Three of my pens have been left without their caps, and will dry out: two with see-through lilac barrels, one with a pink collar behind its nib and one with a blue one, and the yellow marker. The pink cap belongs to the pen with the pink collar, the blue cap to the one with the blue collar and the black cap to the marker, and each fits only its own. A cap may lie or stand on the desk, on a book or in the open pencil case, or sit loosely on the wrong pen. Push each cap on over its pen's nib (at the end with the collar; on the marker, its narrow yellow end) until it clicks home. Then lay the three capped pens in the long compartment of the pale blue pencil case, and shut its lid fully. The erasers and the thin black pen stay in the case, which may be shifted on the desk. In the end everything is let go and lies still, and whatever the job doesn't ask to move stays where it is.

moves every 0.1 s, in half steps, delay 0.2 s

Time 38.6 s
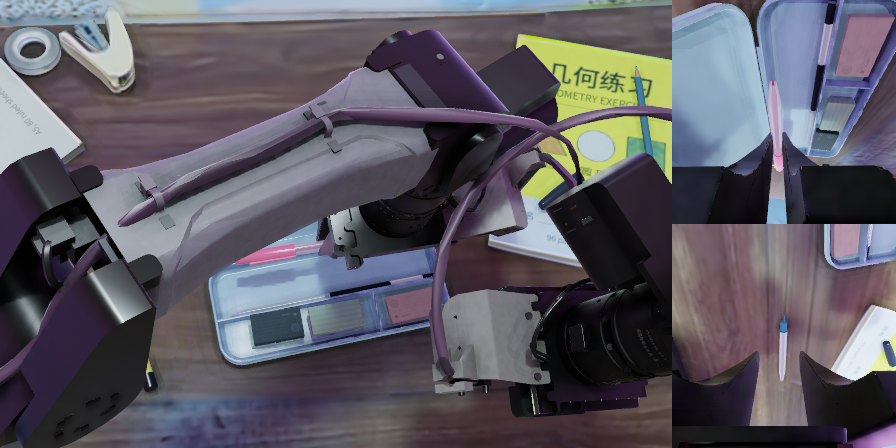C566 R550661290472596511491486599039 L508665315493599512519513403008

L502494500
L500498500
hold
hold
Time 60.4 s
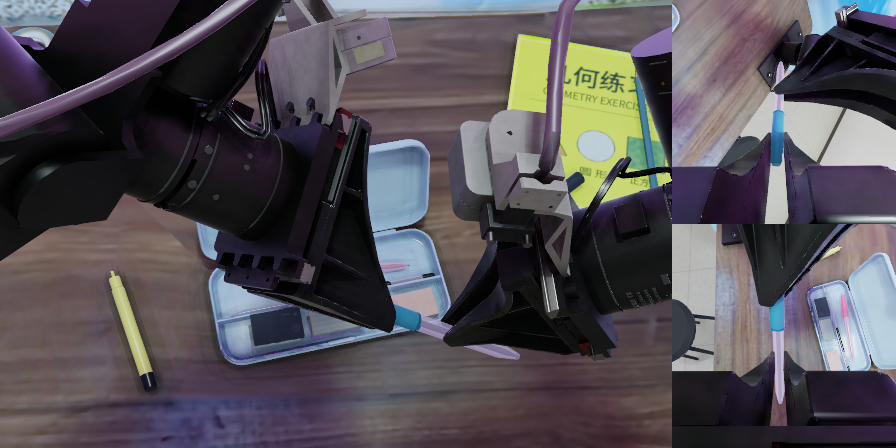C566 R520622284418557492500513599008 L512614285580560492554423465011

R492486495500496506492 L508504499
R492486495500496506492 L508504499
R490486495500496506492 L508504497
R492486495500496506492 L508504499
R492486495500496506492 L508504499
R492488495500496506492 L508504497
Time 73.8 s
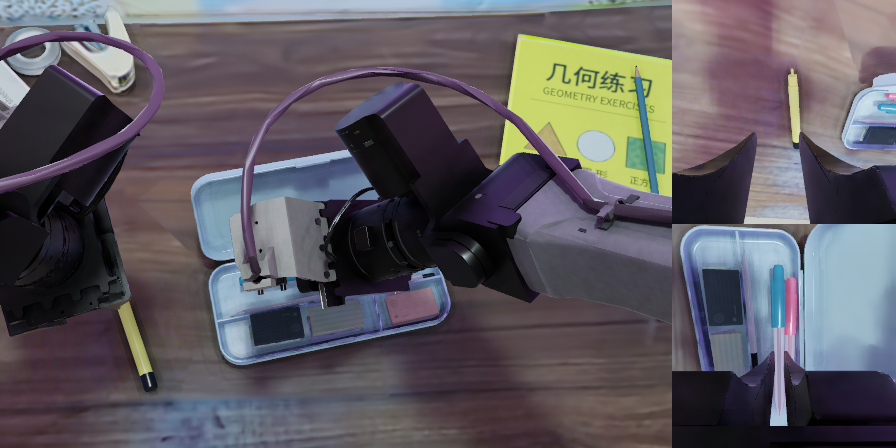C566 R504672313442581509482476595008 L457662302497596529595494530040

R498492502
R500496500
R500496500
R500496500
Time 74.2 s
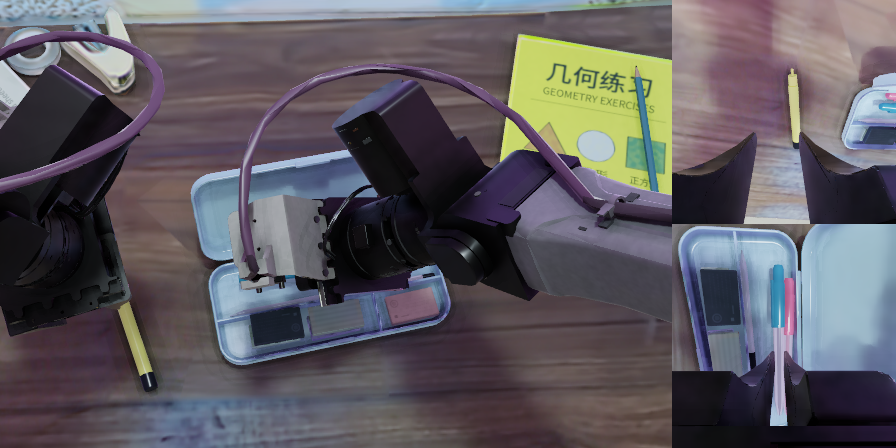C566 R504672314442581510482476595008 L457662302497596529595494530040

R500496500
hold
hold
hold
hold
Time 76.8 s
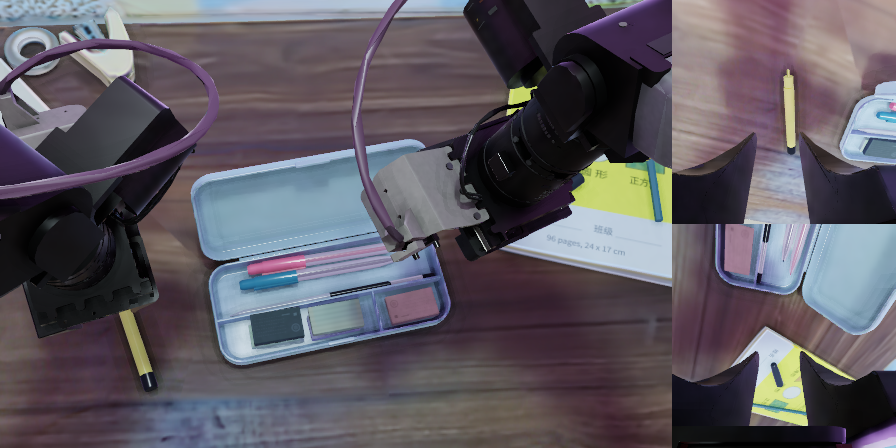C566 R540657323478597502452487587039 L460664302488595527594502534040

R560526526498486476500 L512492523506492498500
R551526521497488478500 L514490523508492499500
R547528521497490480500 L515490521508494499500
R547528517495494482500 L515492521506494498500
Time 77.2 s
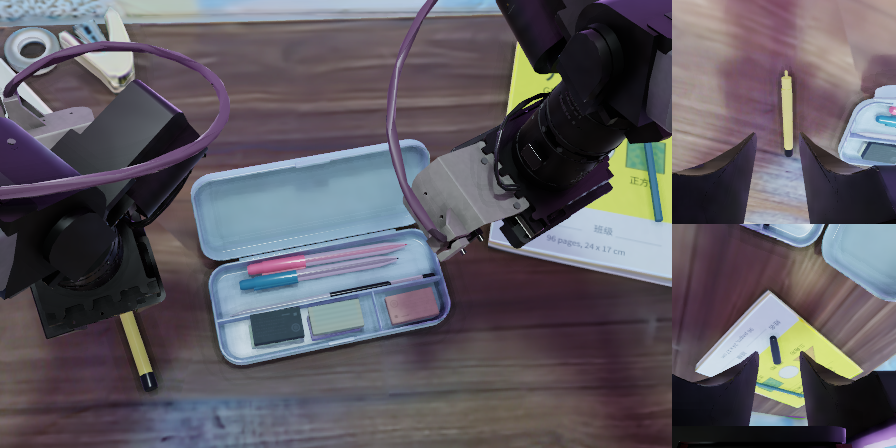C566 R549658327488599503444491582039 L461665302486595527593503535040

R543526515495496484500 L512492523506494498500
R537524513495496486500 L512492523506494498500
R533524510493496485500 L514490523506494498500
R533526510493498487500 L514490523508494499500
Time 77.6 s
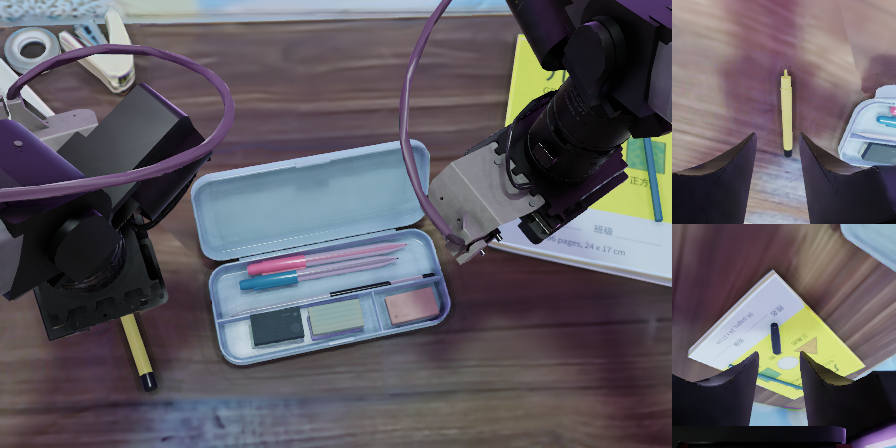C566 R553660329495600504440494580039 L461665302486595527593504535040

R533526510493498487500 L514490523508494499500
R534526508495498488500 L512490523508494499500
R526522506495500490500 L512490523506492498500
R522522503495502492500 L512490523506494498500
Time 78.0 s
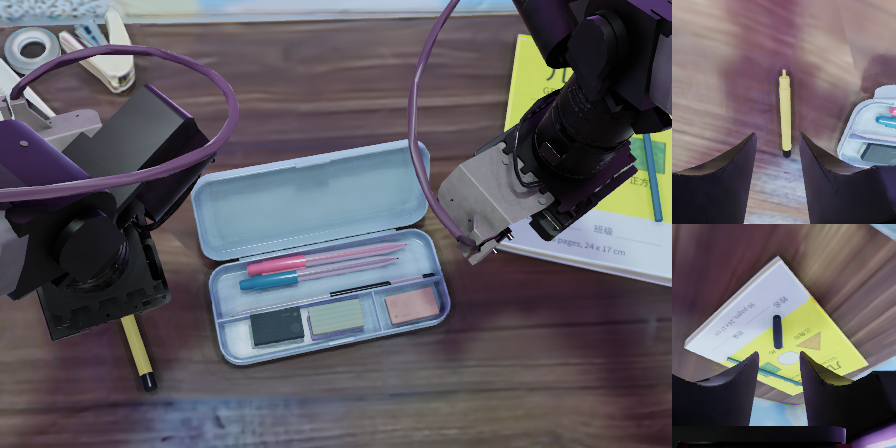C566 R556660330498600503438496578039 L461666302485595527593504536040

R518522501494502494500 L509492517506494498500
R516522501492502495500 L503496508
R516522501492504495500 L502498506
R516522501492504495500 L504498504
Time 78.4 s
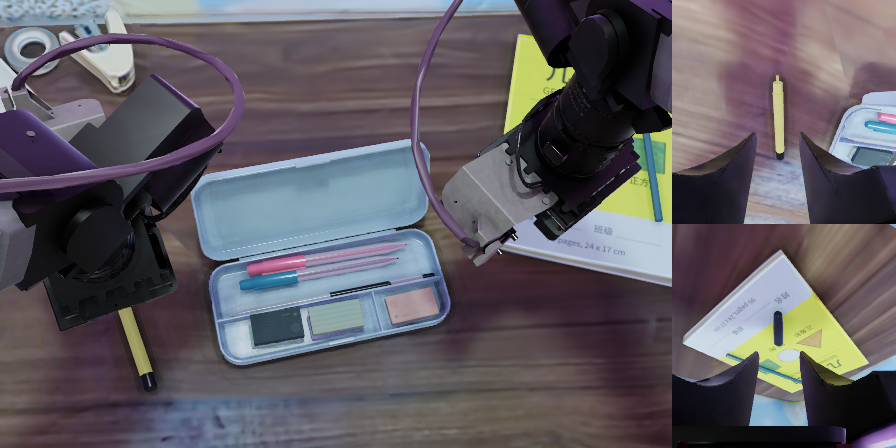C566 R556660331499600504437497578039 L462665304485595529592503538040

R512518499494502496500 L502498502
R508510501 L502500502
R504504500
R502504500
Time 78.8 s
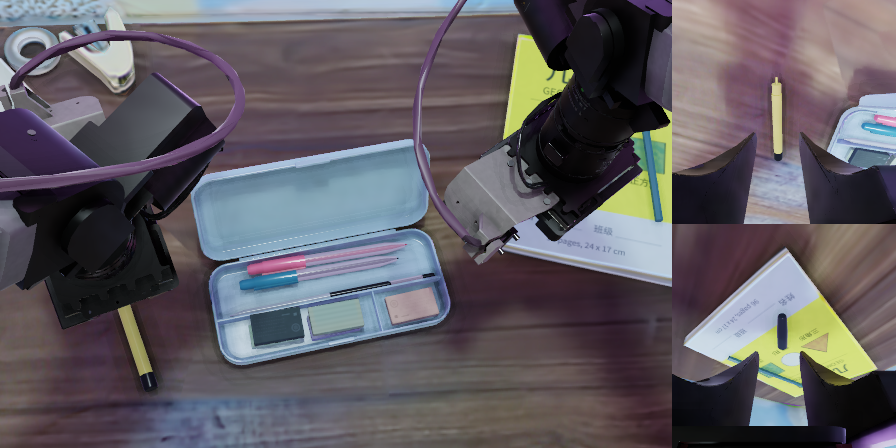C566 R558663331501600501438500578039 L462664304485594529592503539040

hold
hold
hold
hold
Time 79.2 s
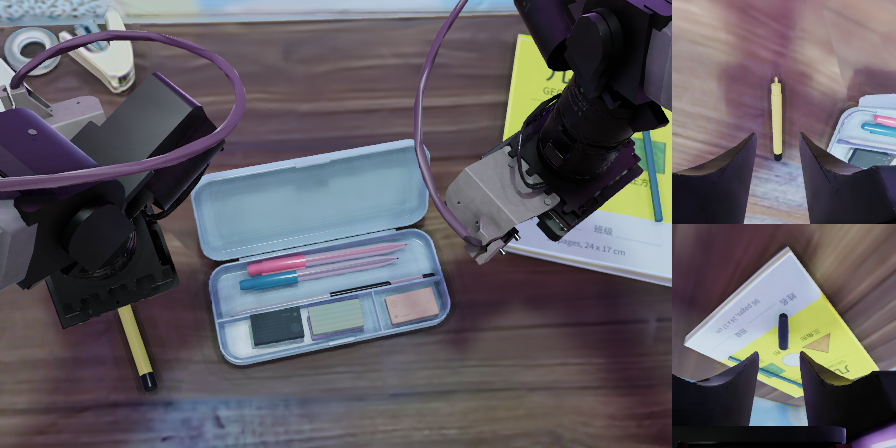C566 R558663331502600500438501578039 L463664305485594529592502539040

R506518506 L500520494
R509532513 L499536490
R509532509 L493538482
R506534496 L482546473492498505500
R505534490 L483546479492498505500
R505530484 L481538481492498505500
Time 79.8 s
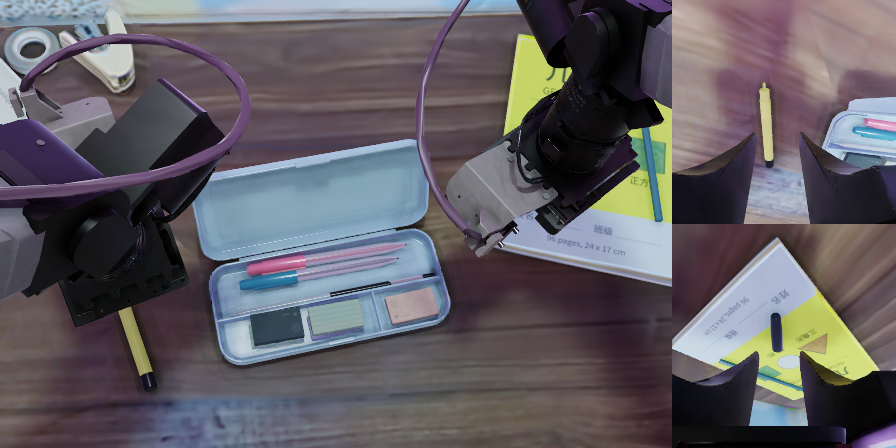C566 R559666334501600502438499579039 L465667306488594532592499538040

R505532480494498500500 L481538479492498505500
R505532482 L481536481494498504500
R505528482494498500500 L481532481494498506500
R505528480492500497500 L479532479492498505500
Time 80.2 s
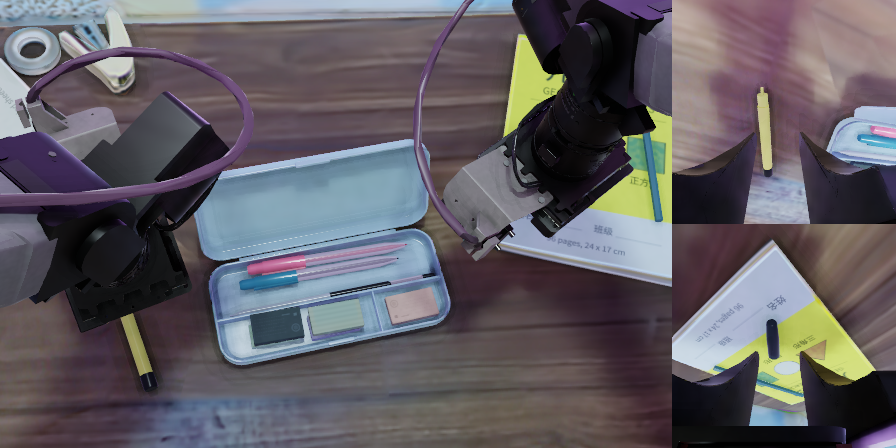C566 R559669335501600503438498578039 L465670306488594533592498539040

R505530482494500498500 L479534481492498505500
R505532482 L479536481492498505500
R505528480494500498500 L479534479492498505500
R505524480494500500500 L479530479494500506500
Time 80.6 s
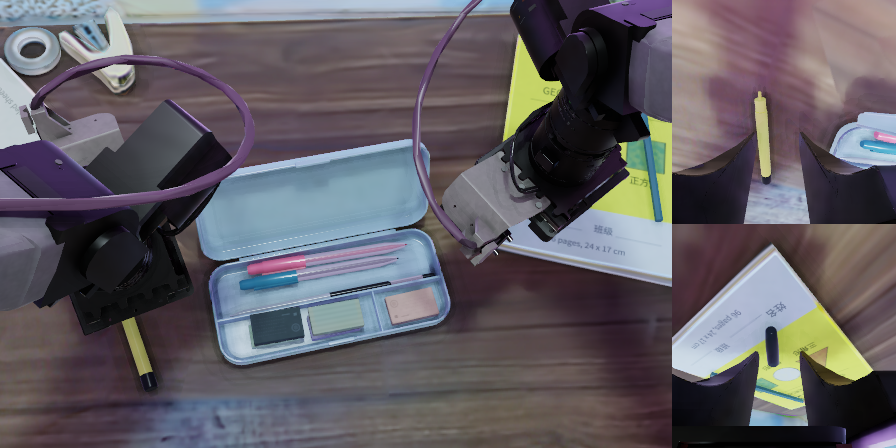C566 R559672335501600503437498578039 L465673306488594532592499539040

R503522482 L479526481494500506500
R503520482 L479524481492498505500
R505518482494500498500 L479522481492498505500
R505516482494500498500 L481520481494500506500
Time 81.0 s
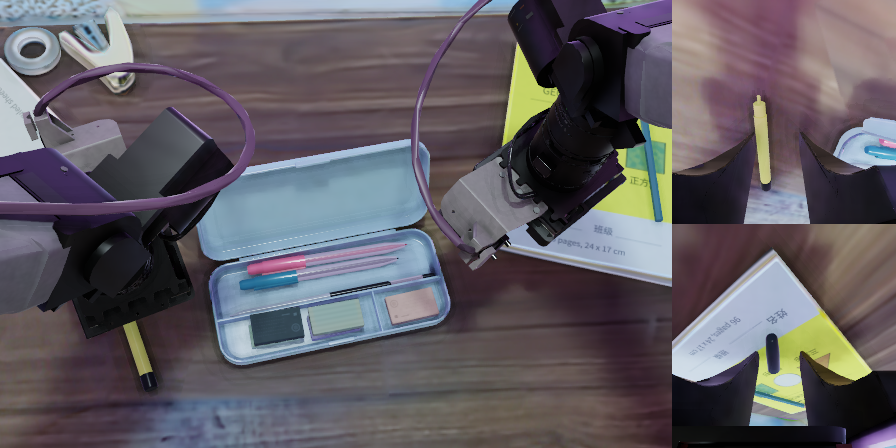C566 R559673335501600503437499578039 L465675306488594532592499539040

R505516482 L481520481494500506500
R503514482 L479520481494500506500
R503514482 L479520481494498506500
R503512486 L481520481494500506500
R503510486 L481520481492500505500
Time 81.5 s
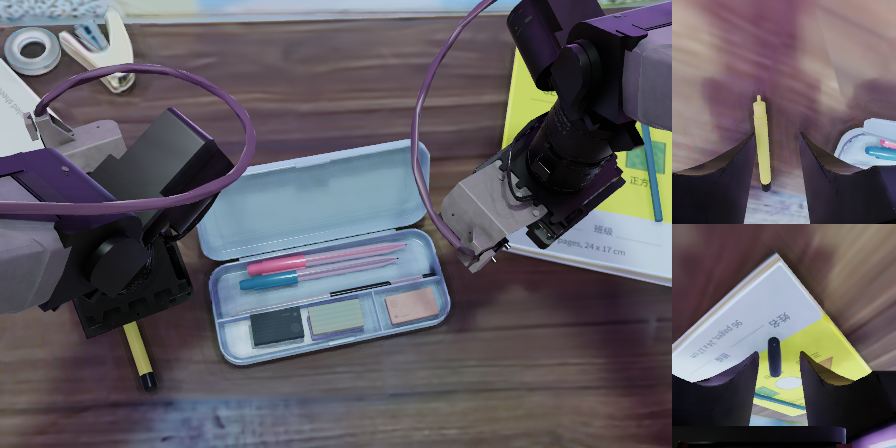C566 R559674334501600502437499578039 L465675306488594532592499539040

R503510486 L481520481492500505500
R503508486 L481520481494500506500
R503508488 L481520481494500506500
R503508488 L481520481492500505500
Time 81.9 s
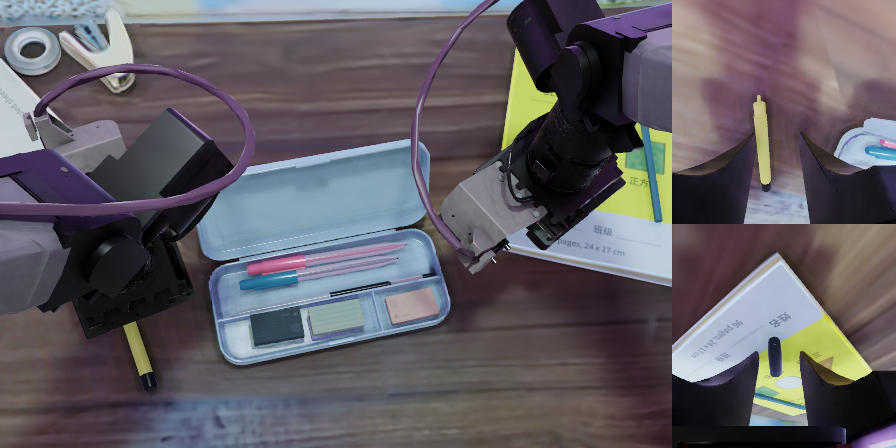C566 R560674334502600502437499578039 L465675306488594532592499539040

R503508488 L481520481492500505500
R503508488 L481520481492500505500
R503508488 L481520481492500505500
R503508488 L481520481492500505500
R503508488 L481520481492500505500
R503508488 L481520481492500505500
R503508488496500500460 L481520481492500505460
R503508488496500500460 L481520481492500505460
R497508492496500504482 L485520481492498503482
R497508490496500504488 L485518479492498503493
R495508490496500504488 L485520479492498503493
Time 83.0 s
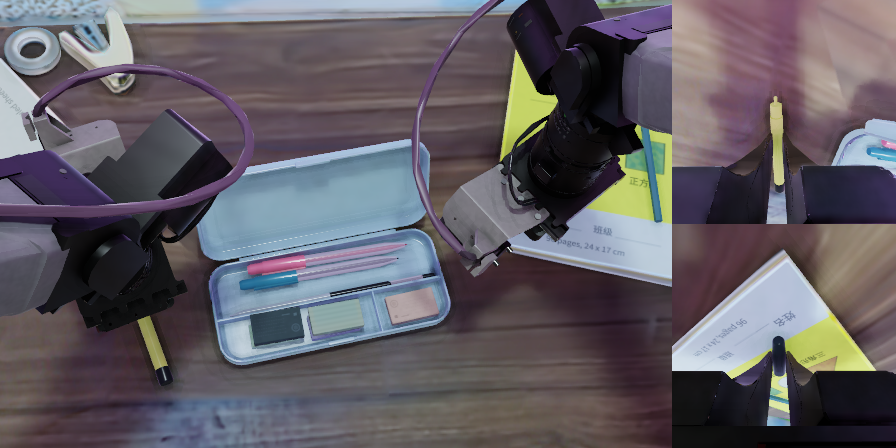C566 R560674334503600502437501578013 L464675306487594533592499538008

R495508490496500504488 L485520479492500503493
R497486490 L485494479492500503493
R497464490 L485466479492500503493
R471448484495510508490 L498454476502496498493
R445434484499520514490 L521442485519494487493
R422420497507530518490 L537432490532490478493
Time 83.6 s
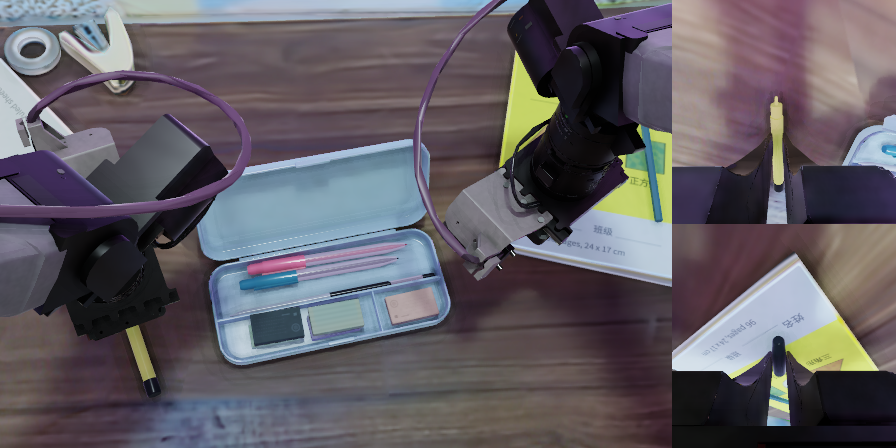C566 R562674329505600495438507578013 L461674302482595527592506539008

R404416498511534521490 L533440486533488480493
R400418495511538523490 L531450488533486480493
R400422493507540522490 L531456490533484482493
R398424491504540524490 L531458492533484482493
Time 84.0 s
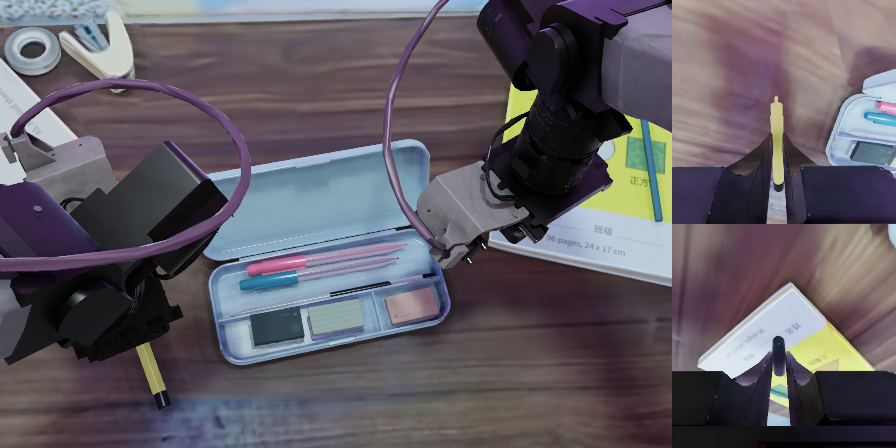C566 R552667327501600493447507585013 L467667299490591540591492541008

R394430493504540524490 L532458496533482480493
R393436489500540524490 L530460498535482480493
R391444487499540522490 L530462500536482478493
R391454487497540522490 L530466504536482478493
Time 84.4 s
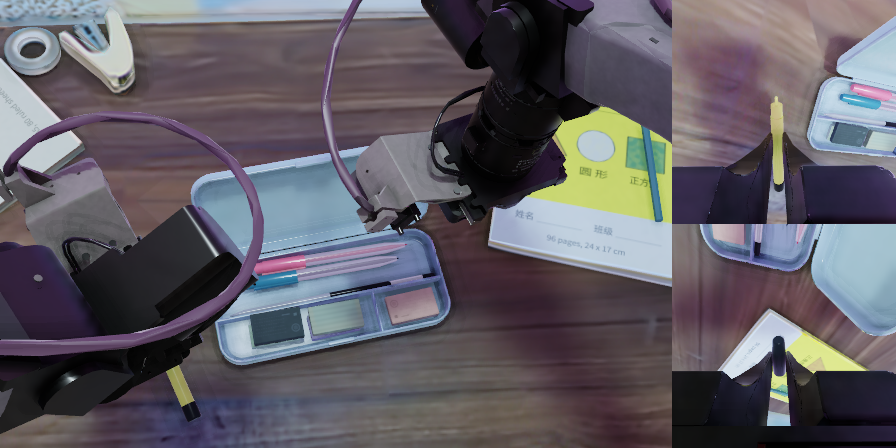C566 R539658325493600495462502592013 L472664296494585552588480543008

R391458485493540520490 L530466506536482478493
R391460485493540520490 L528468506535482480493
R389460487493540522490 L528468508535482480493
R391460483493538522490 L527470510536482478493
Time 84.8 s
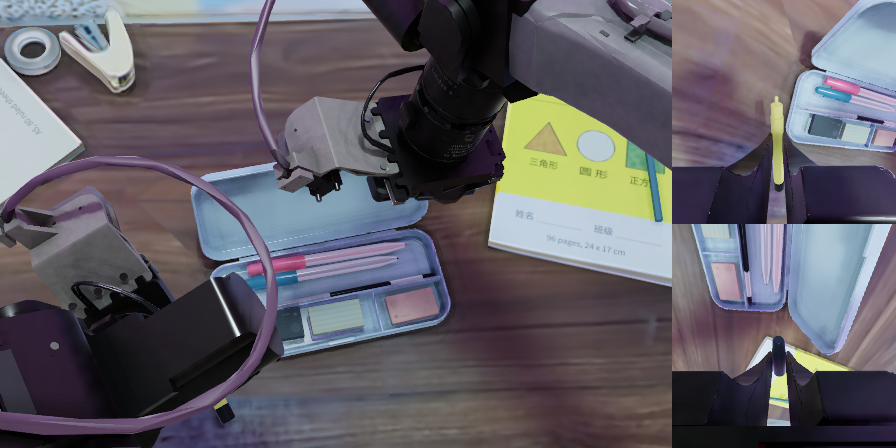C566 R524654324486599495477502597013 L477662295498576565584466543008

R389462483491538521490 L525474512533484480493
R389464481491538521490 L521482511533484482493
R389466481491538521490 L521484511533484484493
R389466479491538521490 L519484513533484484493
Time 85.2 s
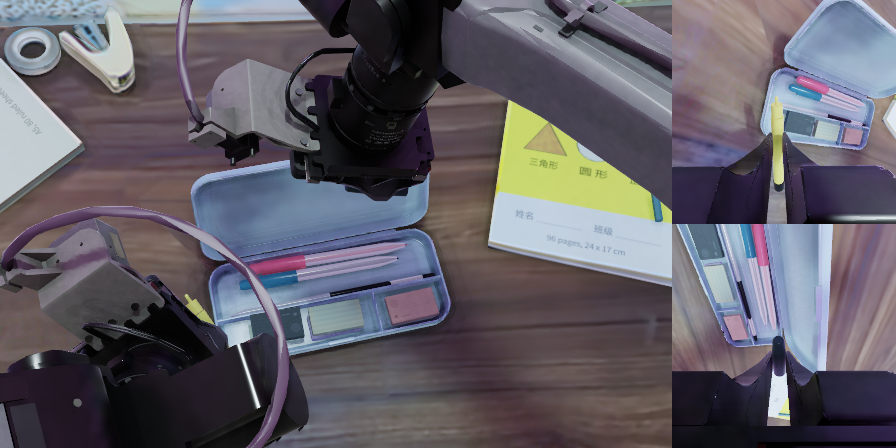C566 R510651322479598496494503600013 L483660295501565576577451541008

R387466478491538521490 L517480515533484484493
R387468478491538521490 L515480517533484484493
R387470478490540523490 L513478517535484484493
R391470477490538523490 L511478517533486484493
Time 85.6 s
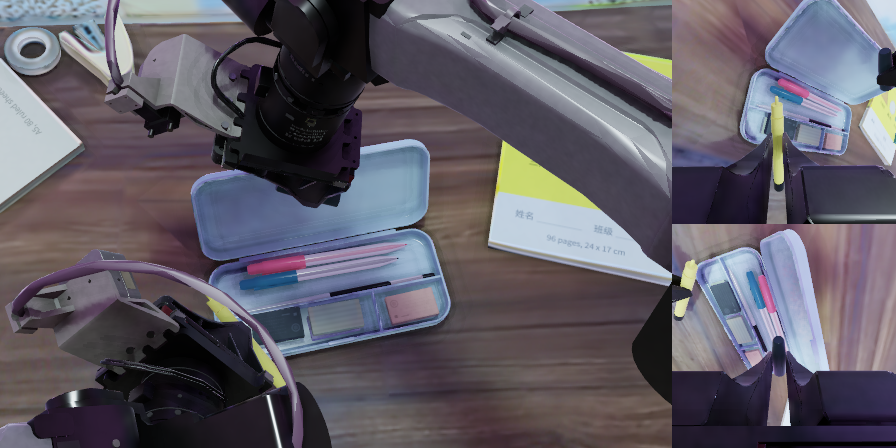C566 R496650320473596497510506599013 L487660297501553585570439537008

R401470477491536521490 L507478516531486486493
R423472479493526518490 L501480512525490492493
R431472479493522518490 L499480512522492493493
R437472482495520516490 L499480510520492493493
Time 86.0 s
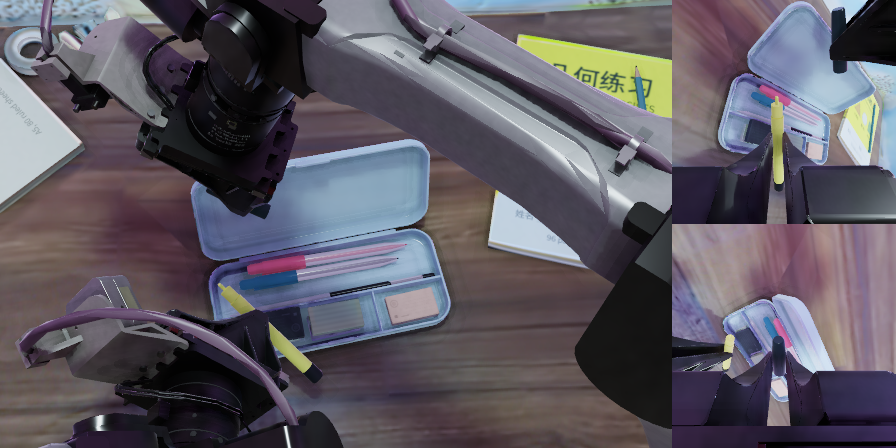C566 R483650318467594499526510596013 L489659299500541591563429531008

R437472484497518516490 L499480508518494495493
R443474484497516516490 L500484506514494497493
R451474487497514514490 L500484504512496497493
R455474489497512514490 L502484504512496497493
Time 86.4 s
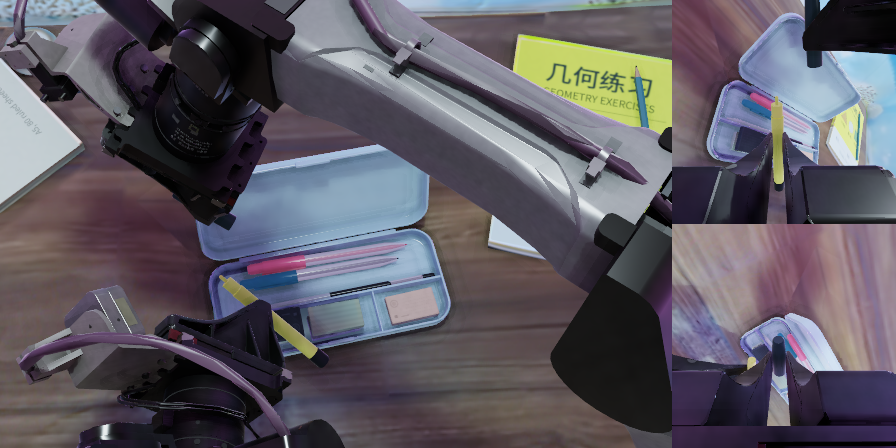C566 R478650316464593500534513593013 L490658300499533594559424528008

R455474489499510512490 L502484504512496497493
R455474489499508512490 L500486502510498499493
R455472489501508512490 L500488502510498499493
R460474491501506512490 L500488500508498501493
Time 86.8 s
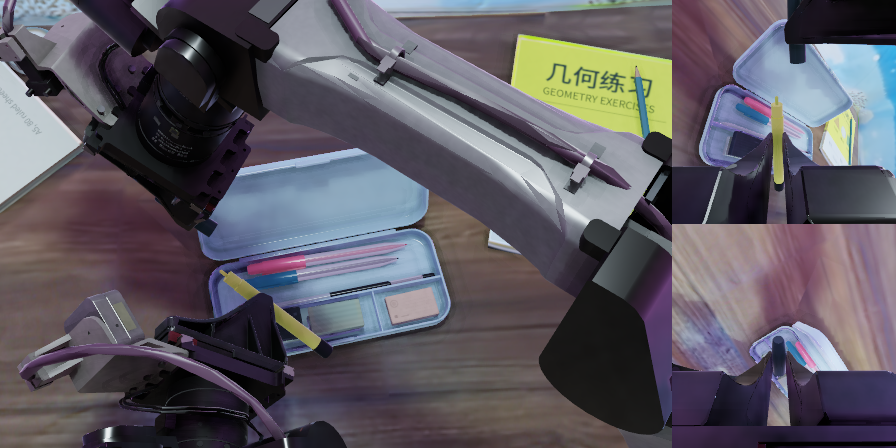C566 R474650315462593500538515591013 L490657301498529596556421525008

R468474494501506512490 L498490500506500504493
R472474496503504510490 L500490498506500504493
R476474494501502508490 L500490498
R476474494501500508490 L500490498
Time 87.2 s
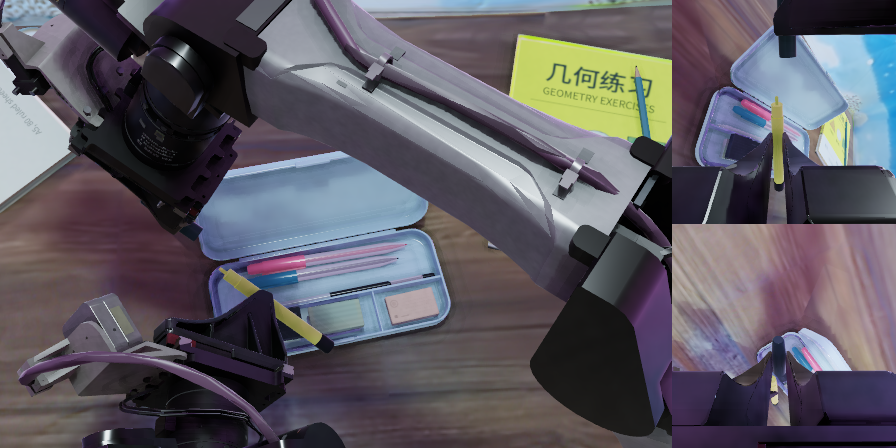C566 R473649315461592501541516590013 L490657301497527596556420524008

R476474494503500508490 L500492500
R482480493502500506490 L502494500
R488488493 L502496500
R494488500 L502496500
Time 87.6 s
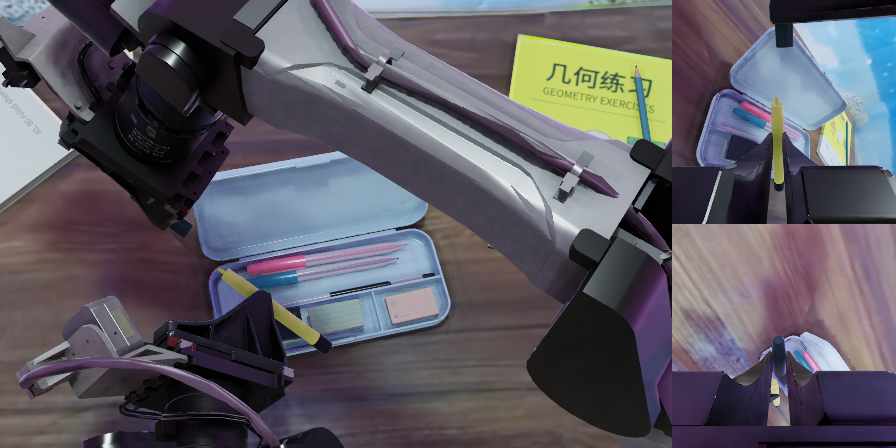C566 R470648314459591502540517590013 L490657301497525597557421523008

R498494500 L502496500
L502496500
L502496500
L502496500
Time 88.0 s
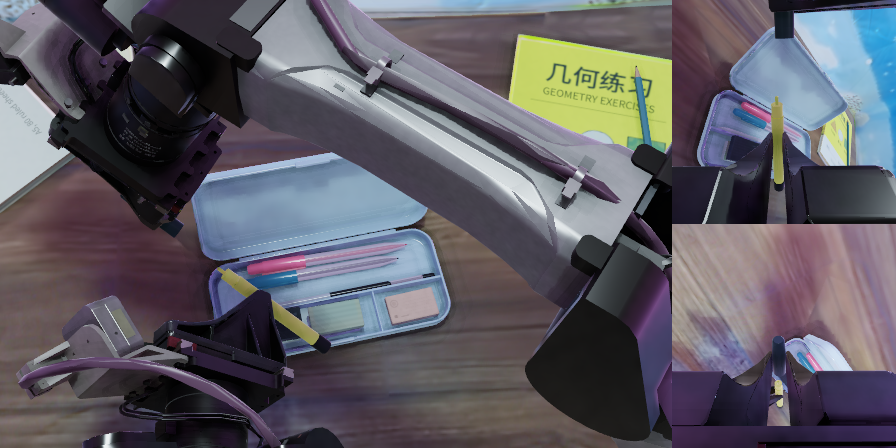C566 R470646314458591502540517590013 L490656301497525597558421522008

L502496500
L502496500
hold
R505508492502500502490
R509516485
R515516481
R519496481
R515478489504500506490
R515474491504500506490
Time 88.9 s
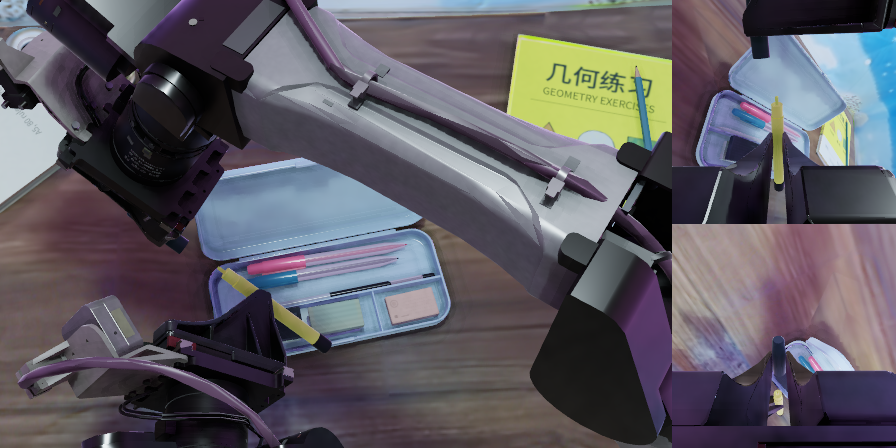C566 R470653313460592501541517590013 L490656301497525597557421522008

R517478491504500506490
R517484491
R519488489
R517486491
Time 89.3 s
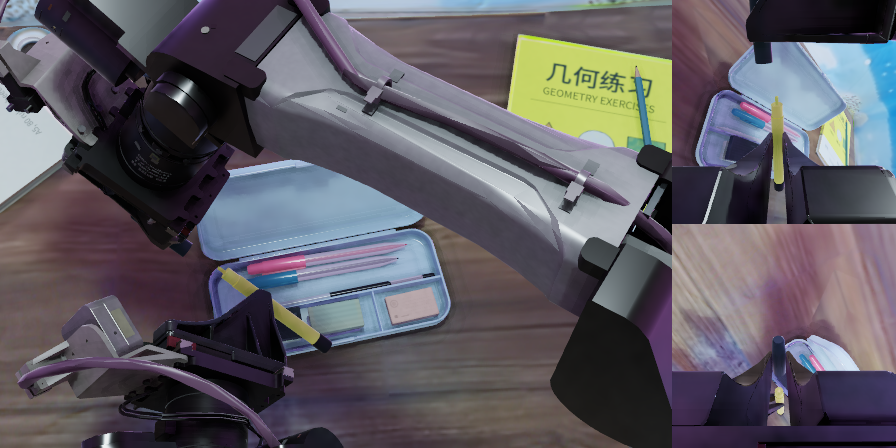C566 R471652312458591502540517590013 L490656301497525597557421522008

R517484491
R519484489
R521488489
R521490489
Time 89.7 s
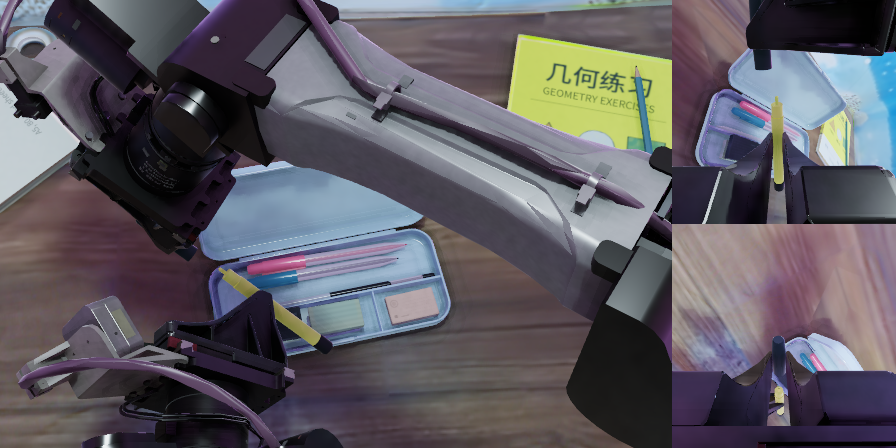C566 R472652312457590502540517590013 L490656301497525597557421522008

R523494488
R521494489
R521492489 L498496504
R519494491 L498496502
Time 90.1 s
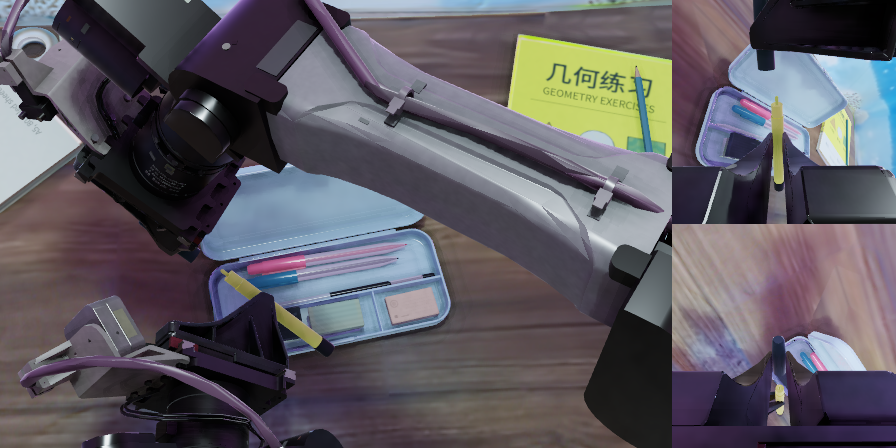C566 R473652311456590503540516590013 L491657301498526596557421523008

R519494491 L498496502
R519494491 L498496502
R519492491 L498496502
R516494493 L498496504
R510500495 L498496504
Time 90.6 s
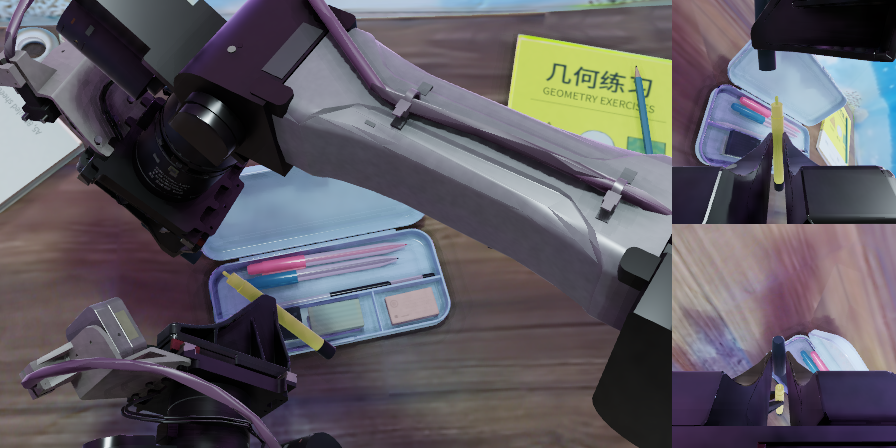C566 R473651311456589503540516590013 L491657300499526597557421522008

R506506496
hold
hold
hold
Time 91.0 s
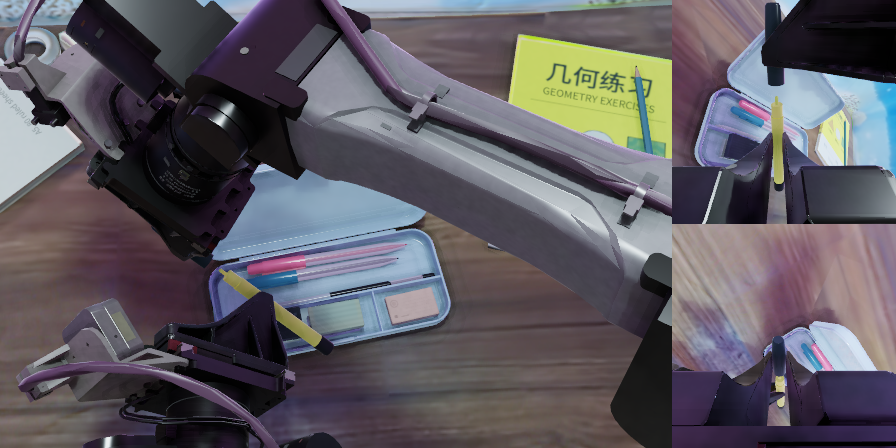C566 R475651310457590503540516590013 L490656301497525597557421522008

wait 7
R500502496 L500502500
R502504496 L496500502
R508506495 L494498504
R511504493 L490494503
R511502491 L486492503
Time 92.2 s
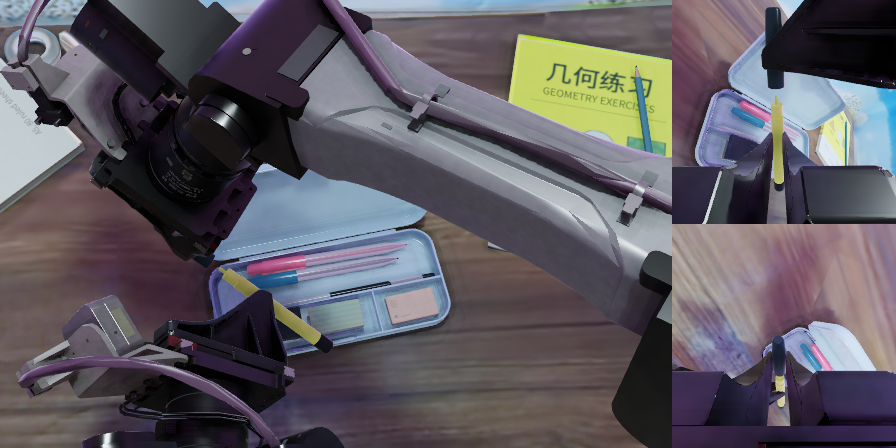C566 R476651310457590503541516590013 L490656301497526597557421523008

R509504489 L480492503
R509506487 L478494503
R509508487 L478494503
R509508487 L480494503
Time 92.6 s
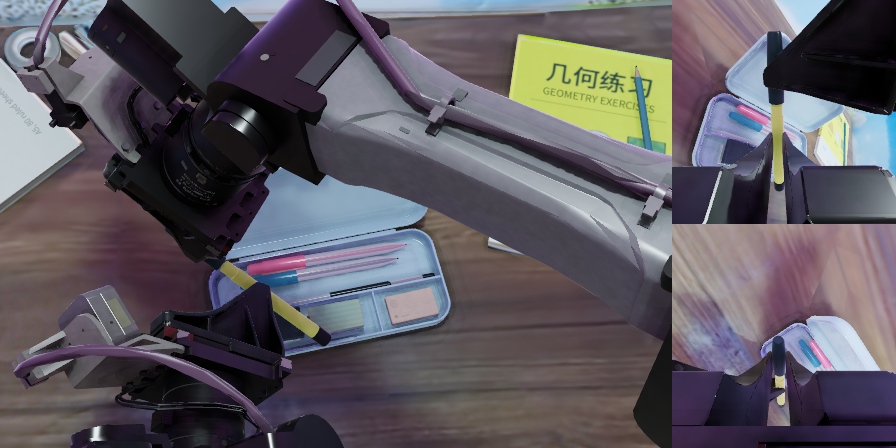C566 R478652310456590504541516590013 L489655303497526597557421523008

R507508488 L482496501
R507508488 L484498499
R507510488 L484498501
R505510488 L484498501
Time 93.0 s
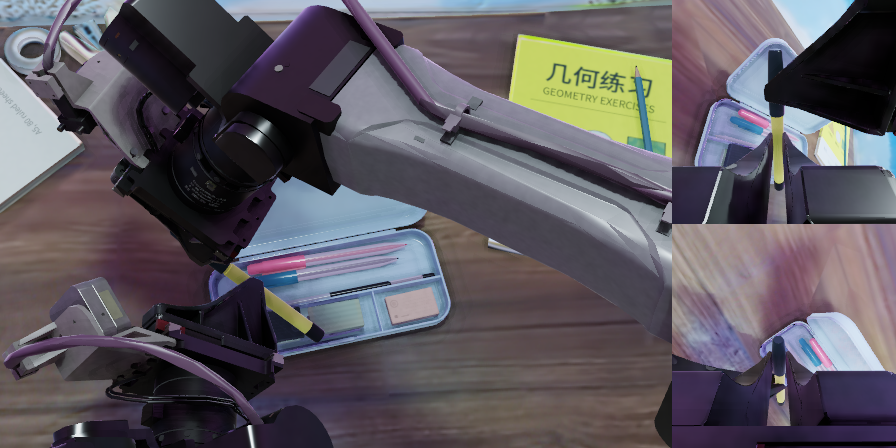C566 R478652309455589505541516590013 L488654303498526596558422523008

R505510488 L482498501
R505510488 L482498501
R507510490 L484498501
R509510491498498494490 L486498501
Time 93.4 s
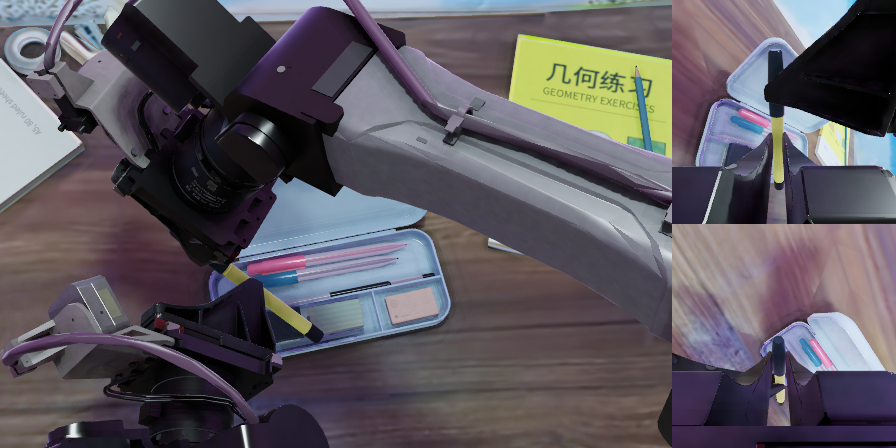C566 R478652309454589504540517590013 L488654303499527596558422522008

R509508493498498494490 L488498503502494498493
R506508494 L488498503504494498493
R506508496 L488498503504494500493
R506508496 L488498503504494500493
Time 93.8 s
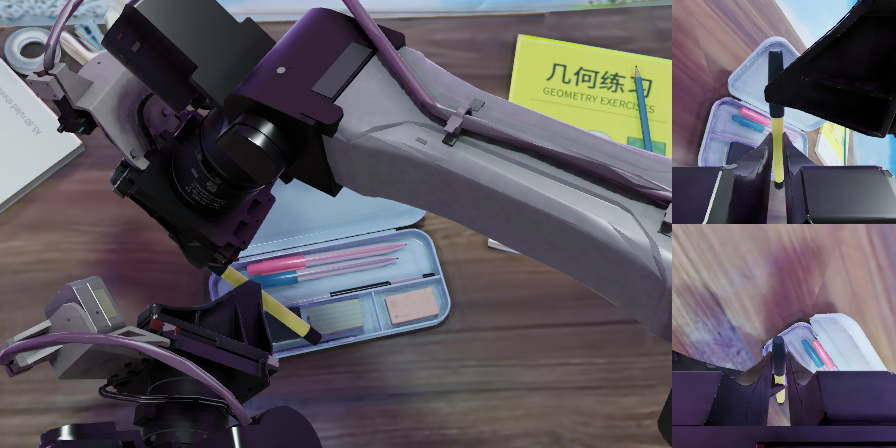C566 R478652309454589503540517590013 L488654302500527596558421522008

R506506496 L490498503504494500493
R506506496 L490498503
R506506498 L490498503
R506506498 L492498505
R506506500 L492498505
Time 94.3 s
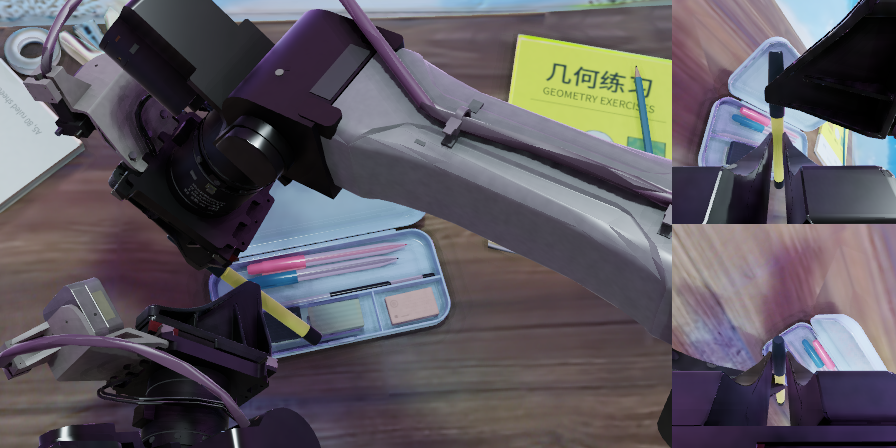C566 R478652308454589503539517590013 L488654302500527596557421522008

R506506500 L492498505
R506506500 L492498505
R506506500 L492498505
R506506500 L492498505
R506506500 L492498505
R512510497 L485494507
R518512493 L479492511
R523514491 L477490512
R529514492498504494490 L475486516
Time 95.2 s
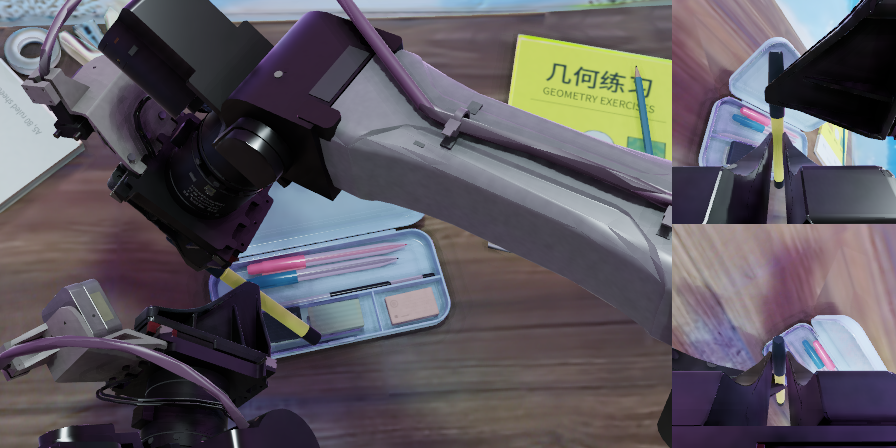C566 R477652308453588503538517591013 L487655302500527596556420522008

R526516494499504492490 L475488518504494506493
R524516496497504492490 L475490516503492508493
R516512501497504490490 L483496513505490508493
R508510505497504490490 L489498509505490508493
